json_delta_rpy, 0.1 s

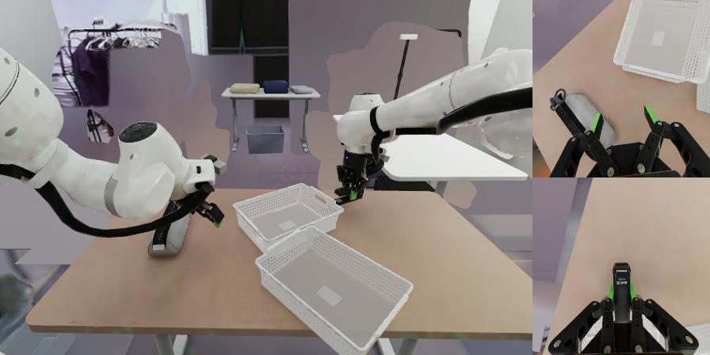R 676 -250 65, 0 0 -100, -89 -46 0, 31. L 477 215 103, 45 -20 -87, -55 -83 -9, 88. Camera -155 61 545, 89 -2 -45, -2 -100 1

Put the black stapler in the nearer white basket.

{"right": {"position": {"x": 0.2, "y": 0.2, "z": 17.9}, "grip": 0.00}}
